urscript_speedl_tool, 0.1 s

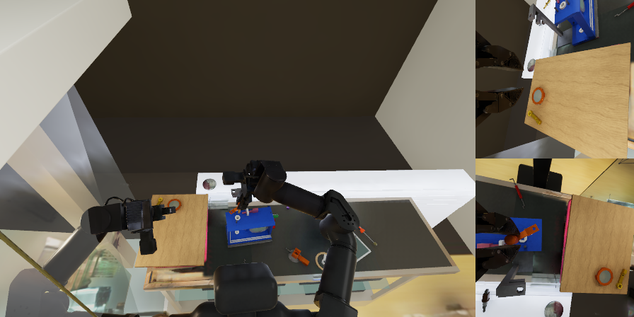R 26 900 561, -27 96 -4, -18 -1 98, 18. L -271 866 512, 15 81 57, -98 20 -4, 31. Camera 1179, 1 73 68, 100 -2 0

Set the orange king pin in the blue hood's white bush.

speedl(in_tool([-0.039, 0.009, 0.099, 0.00, 0.00, 0.00]), a=5) # right
rq_move(255) # right
speedl(in_tool([0.000, 0.000, 0.000, 0.00, 0.00, 0.00]), a=5) # left
rq_move(178) # left
